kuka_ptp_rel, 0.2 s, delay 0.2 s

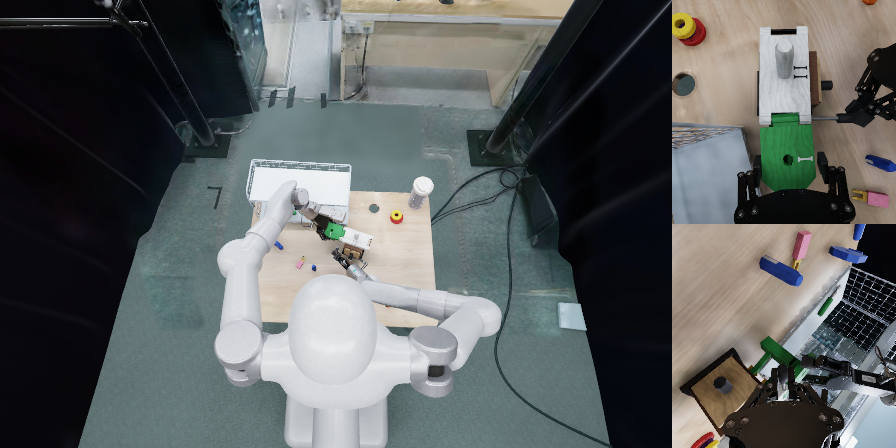R joints 36 37 -90 -103 -64 28 29, 393 11 106, 65 45 -61, 20 67 71, 11. L joints -67 11 92 -32 -23 -6 -68, 495 44 108, -14 -47 -87, -96 28 1, 67. Camera -17 -4 1415, 38 2 -92, 3 -100 -1

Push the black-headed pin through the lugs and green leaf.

R: PTP_REL {A1 0.04, A2 0.00, A3 0.00, A4 0.02, A5 0.04, A6 -0.08, A7 0.03}
R: GRIP(0.0)
L: PTP_REL {A1 0.04, A2 -0.08, A3 0.01, A4 0.11, A5 0.01, A6 -0.03, A7 0.04}
L: GRIP(66.1)
